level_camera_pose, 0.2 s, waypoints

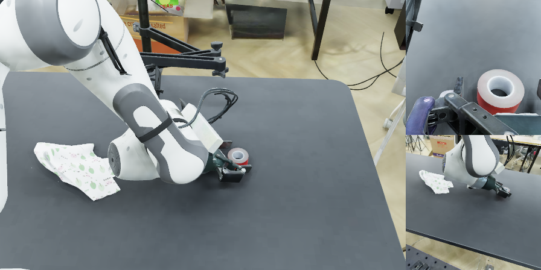R 93 774 695, 79 44 43, 48 0 -88, 88. Camera 794, 0 71 70, 100 0 0
R523694424579544543548500412088

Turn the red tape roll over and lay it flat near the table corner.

R523693424579544542547500412048
